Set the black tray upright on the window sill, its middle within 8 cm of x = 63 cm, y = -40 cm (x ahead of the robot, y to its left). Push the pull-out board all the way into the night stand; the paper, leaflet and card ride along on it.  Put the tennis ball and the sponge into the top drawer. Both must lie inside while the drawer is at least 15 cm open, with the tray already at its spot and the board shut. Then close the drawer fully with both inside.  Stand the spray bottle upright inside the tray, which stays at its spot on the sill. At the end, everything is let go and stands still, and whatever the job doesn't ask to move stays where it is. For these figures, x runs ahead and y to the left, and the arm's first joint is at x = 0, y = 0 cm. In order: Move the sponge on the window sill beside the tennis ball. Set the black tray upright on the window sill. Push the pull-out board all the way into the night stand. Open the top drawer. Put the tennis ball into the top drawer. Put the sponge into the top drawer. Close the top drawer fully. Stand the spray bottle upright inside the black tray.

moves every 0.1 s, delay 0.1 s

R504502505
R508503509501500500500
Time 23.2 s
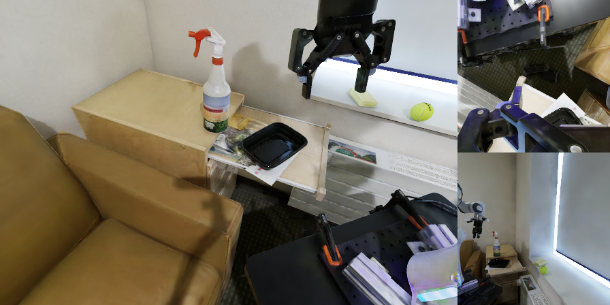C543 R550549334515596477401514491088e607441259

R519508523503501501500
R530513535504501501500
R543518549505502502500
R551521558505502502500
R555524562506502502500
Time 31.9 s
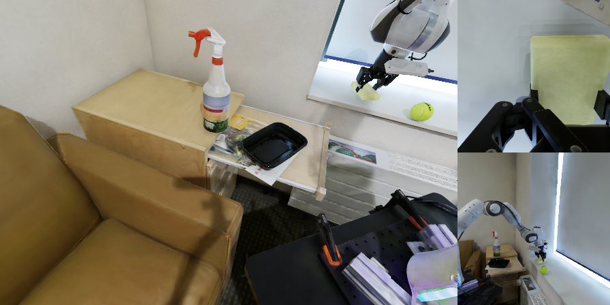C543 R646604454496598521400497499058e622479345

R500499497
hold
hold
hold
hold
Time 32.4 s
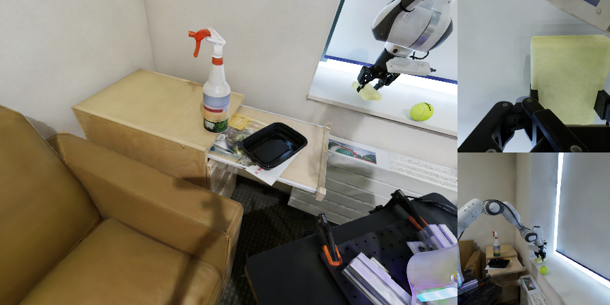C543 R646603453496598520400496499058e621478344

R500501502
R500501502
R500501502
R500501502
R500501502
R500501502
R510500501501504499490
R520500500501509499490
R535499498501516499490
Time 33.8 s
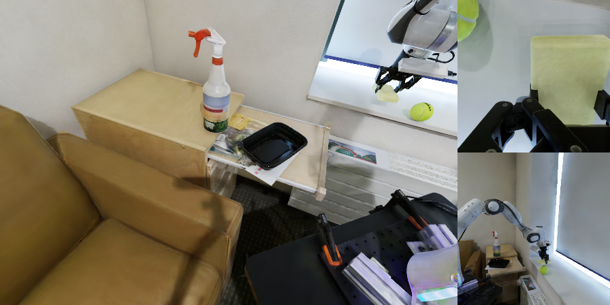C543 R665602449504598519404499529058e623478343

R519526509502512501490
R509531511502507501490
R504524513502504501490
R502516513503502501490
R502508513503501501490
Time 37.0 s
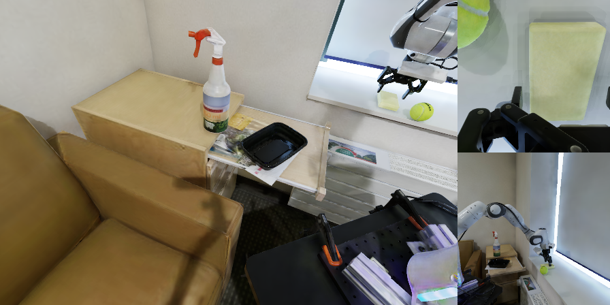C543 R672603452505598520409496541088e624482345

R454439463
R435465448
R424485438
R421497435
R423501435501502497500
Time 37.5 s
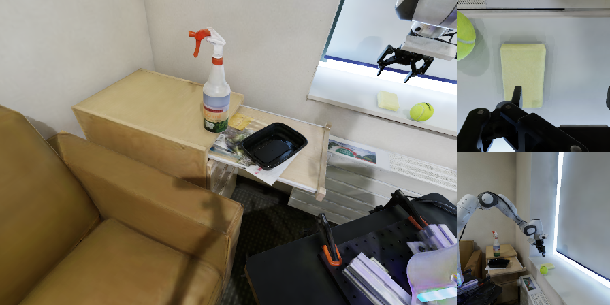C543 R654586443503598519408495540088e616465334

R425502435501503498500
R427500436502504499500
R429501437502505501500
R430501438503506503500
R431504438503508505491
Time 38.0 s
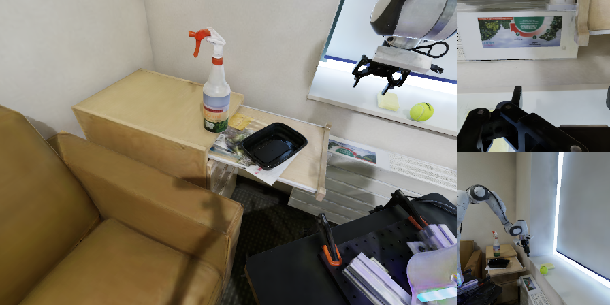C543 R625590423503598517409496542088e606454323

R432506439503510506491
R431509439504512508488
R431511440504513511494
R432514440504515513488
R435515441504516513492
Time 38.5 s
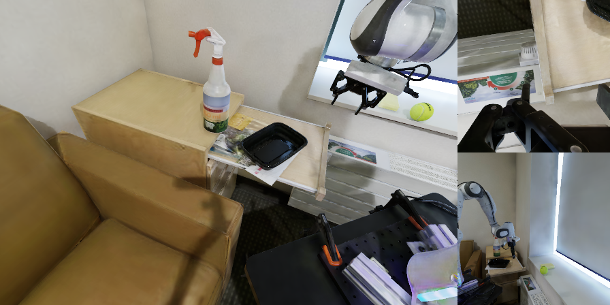C543 R598596402495598518415486551071e600449313

R439516442503516513487
R444516444503515512492
R453515451503514511490
R458516456503514510495e573531550
R465517464502512509495e578538556
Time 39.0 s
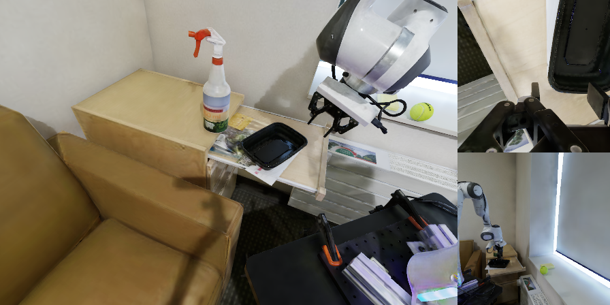C543 R574601382482596521428473564054e600449313

R466516469502512509500e577542557
R472509480502510508500e566537546
R480504491502508507500
R491501501501505504500
R498499505502504502500
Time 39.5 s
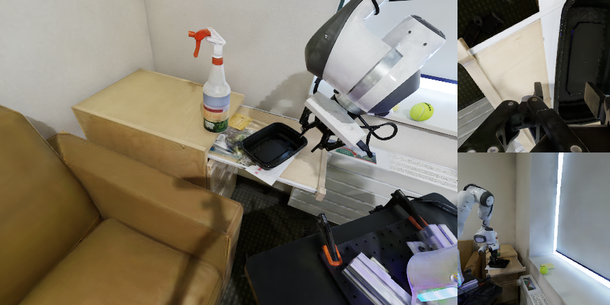C543 R565606372477595523436468570050e617456325

R500497507502503500500
R501496508503502500500
R500497506
R500499504
hold
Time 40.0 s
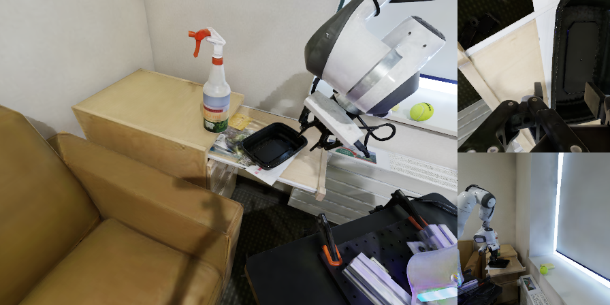C543 R565605373477594525437466570050e619458326

hold
hold
hold
hold
hold
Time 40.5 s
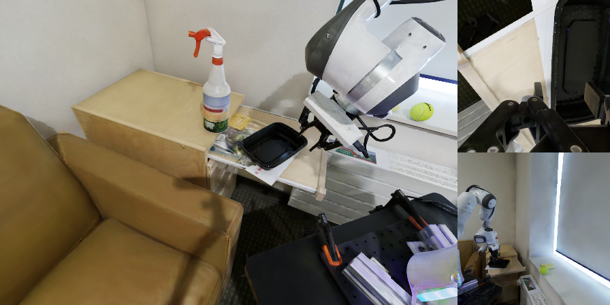C543 R565606373477594525438466571050e621460328

hold
R498509503
R496519505
R492533508
R488545510e492544545
R485551511498501500500e486548546
R485552511
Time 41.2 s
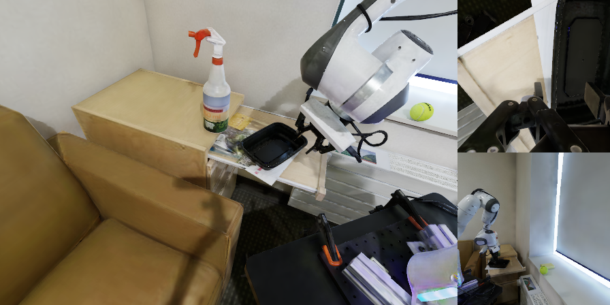C543 R564612375476594526438465570050e622466334

R487544510
R489536511
R493525508e483519516
R496515506e484509508
R498508504
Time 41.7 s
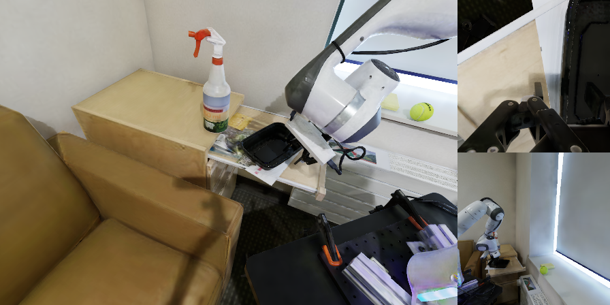C543 R560626378476594525439466571050e619479345

R498502502
R499501502
R500501502
hold
hold
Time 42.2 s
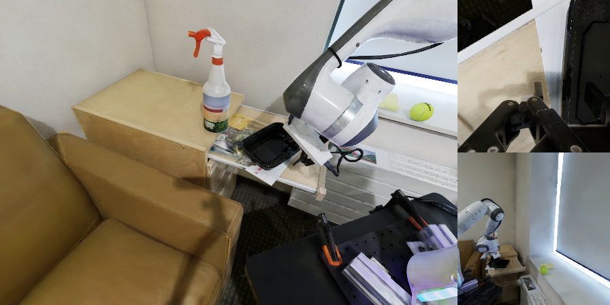C543 R559627378477594525439466571050e617480346

hold
R501498500
R502498500
R502498500
R501499499
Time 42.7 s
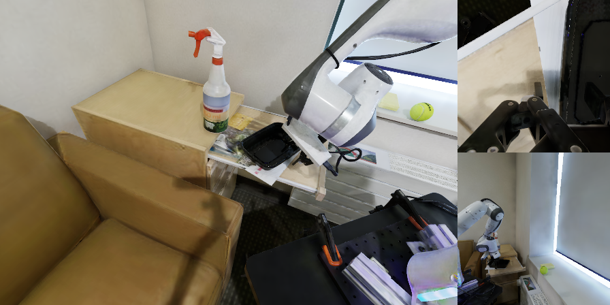C543 R559627379477594525438466571050e615480346

R500499497
R500500497
R500500497
R500500497
R501500497
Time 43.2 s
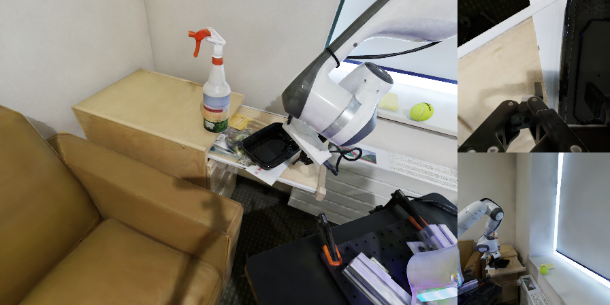C543 R559627379477594525438466571050e615479346

R501500498
R501500498
hold
hold
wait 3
R501499500500501500460
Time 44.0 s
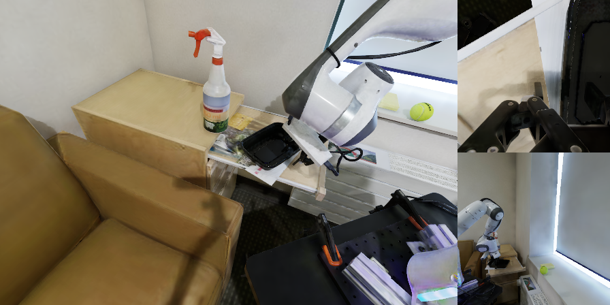C543 R559627379477594525438466571050e615479346

R500499500500501500460
R500499500500500500460
R500499500501500500463
R499499500501500500474e490492496
R499499500501500500483e488491496
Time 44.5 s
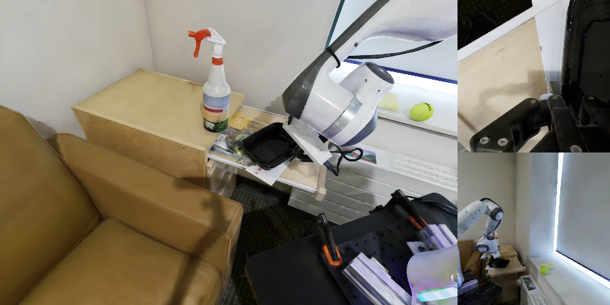C543 R560627379477594525439466572013e615478345

R502487499501499500489
R503475498500499500490
R506459497500499500490
R508446497
R509448496e488440444
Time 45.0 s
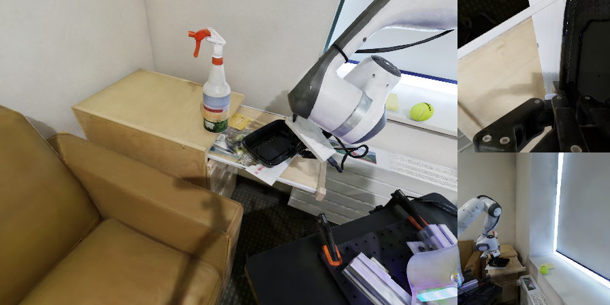C543 R560621378477594525439466572010e612471340

R511454495
R510469495
R506482496
R503492498
R500498499
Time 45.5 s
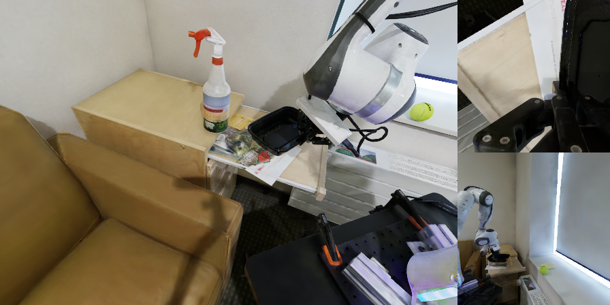C543 R563608377478594526439467572010e609456326

R498500501
R497500502
R497500503
R497500502
R497501501
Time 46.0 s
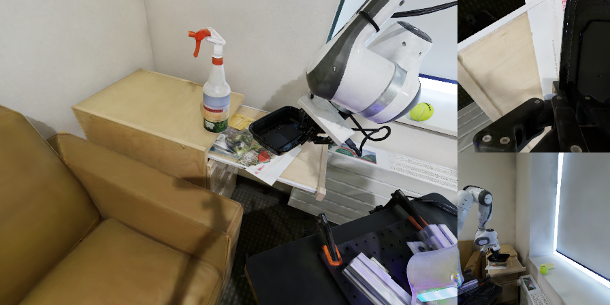C543 R564608377478594525438466571010e609456325

R497501501
R497502500
R498502500
R499502501
R499501501
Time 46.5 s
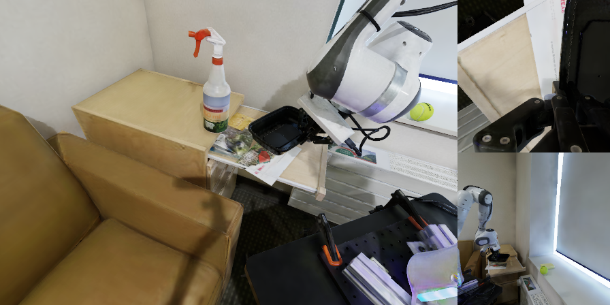C543 R563608377477594525438466571010e609456325

R499501502
R500500503
R500500503
R500500503
R500500503
R500500502
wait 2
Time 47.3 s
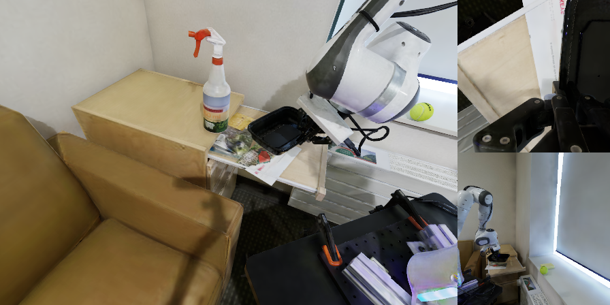C543 R563608377477594525439466571010e610456325

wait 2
R511498505501498499490
R520496510501496499490
R540491519500491499490
R557487525500487499490
R570482531499484499490
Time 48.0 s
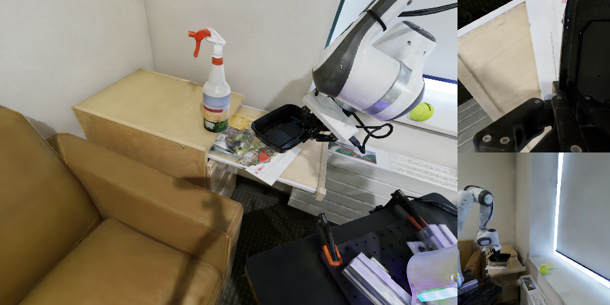C543 R568607381476594525436465569010e614456324

R577478533499482499490
R576476532499481499490
R573475531499480499490
R568476532499480499490
R565477534499481499490
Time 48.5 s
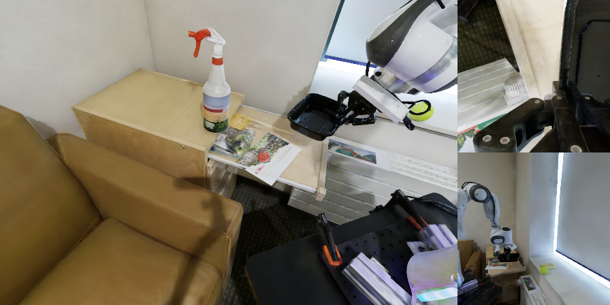C543 R597602395471594521424465555010e628453315

R562480540499483499490
R560483544499484499490
R554487552498486500490
R550492558498487502490
R544497565498489503490
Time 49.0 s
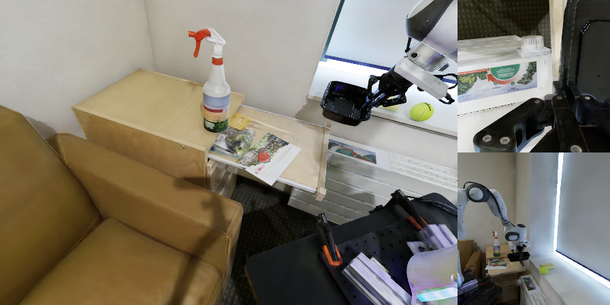C543 R623595410471595516415467541010e636456314

R539501571499491503490
R533505577499493503490
R530507580498495503490
R528507583498496502490
R528507585498497502490
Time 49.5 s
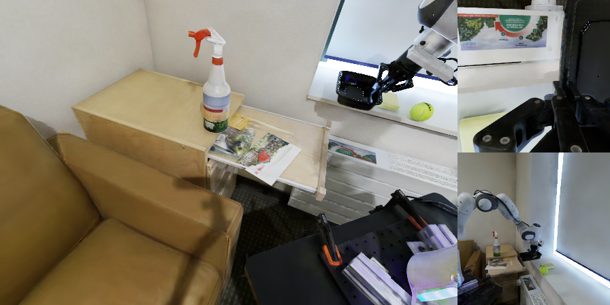C543 R641594433470594514413467536010e645469325

R527509582498498502490
R525511579498498502490
R517520562
R511526548
R504527533
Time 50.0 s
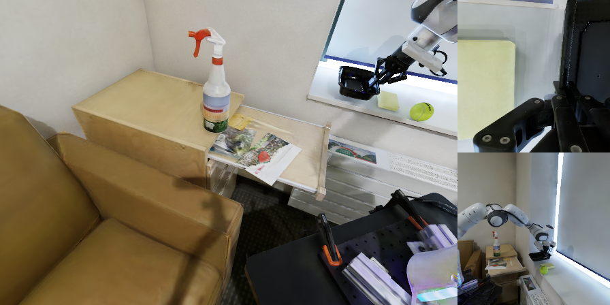C543 R652599456469594512412466534010e647490340

R498526520
R494515514
R493504510
R492498508
R491500506
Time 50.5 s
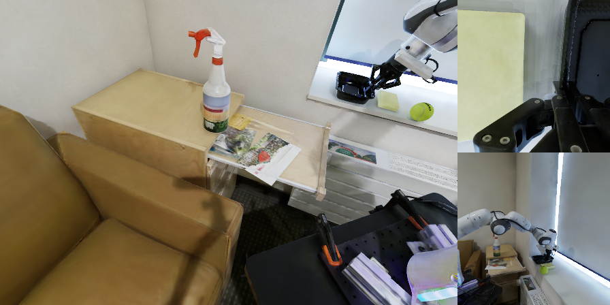C543 R655606462468594513413465536010e646502344

R491499505499498500524
R491499505499498500524
R491499504499498500523
R494497503500498500513
R498496502
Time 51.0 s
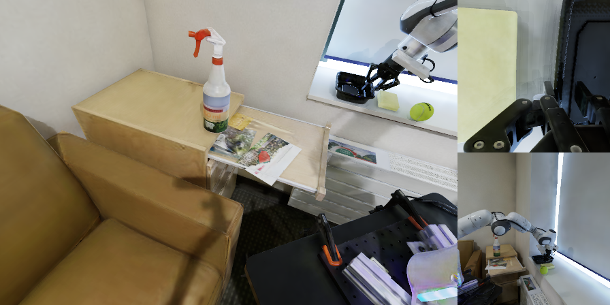C543 R653607463468594512413466535031e645504345

R501496500
R502498499
R502499498
hold
hold
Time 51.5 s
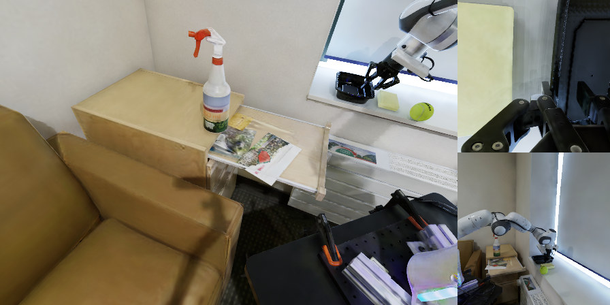C543 R653606463468594512412466534034e645504346

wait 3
R498499499
R498499499
R497499499
R497499499
R501488498
R506476496
R506460483500500501500
R505447471500500502500
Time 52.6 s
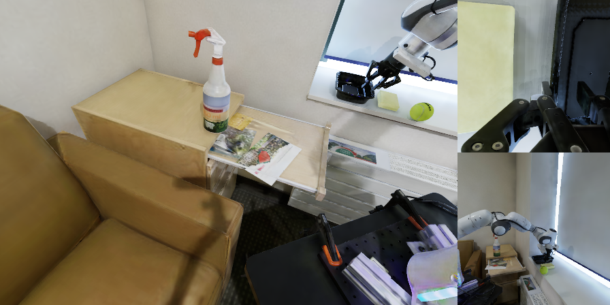C543 R653604463467594513413465534034e646502344

R488458449501500505491
R473474431501500507491
R460493418502500507488
R455506410502500506494
R452515408502500506490
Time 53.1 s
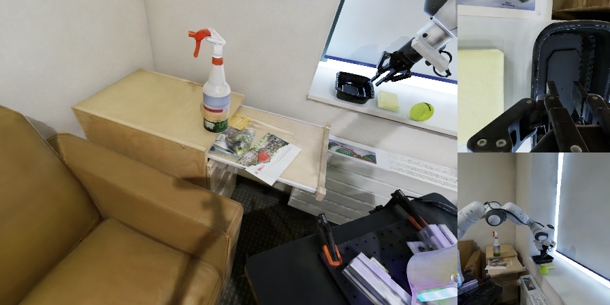C543 R647593450457589516417454532020e651485333

R453518409502501506494
R455524414503501507493
R457529420504501507500
R460537428505501508495
R461544435505502508500
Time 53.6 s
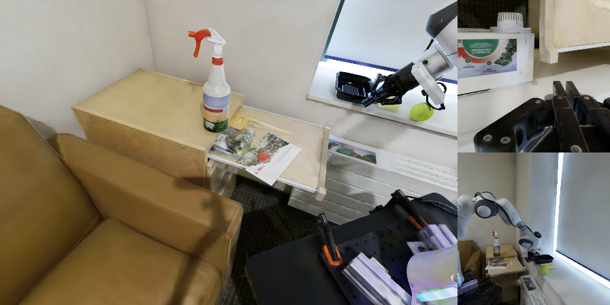C543 R629601422445581518424442530008e656474319

R461550443506502510495e534526482
R460555451507502511500
R460557456507502512500
R460558460507502513500
R464552467507503512500
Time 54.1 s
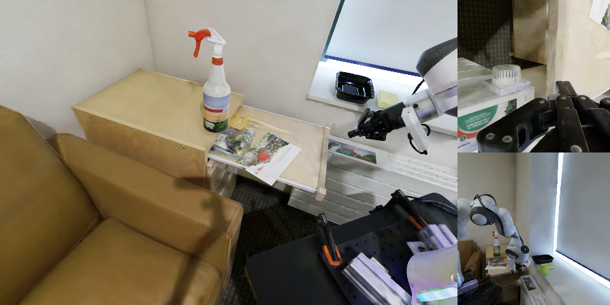C543 R613620399434572522432431526003e667483313

R469547472506503511500
R478537481505503508490
R485529487504502505496
R493518494503502502496
R499511499
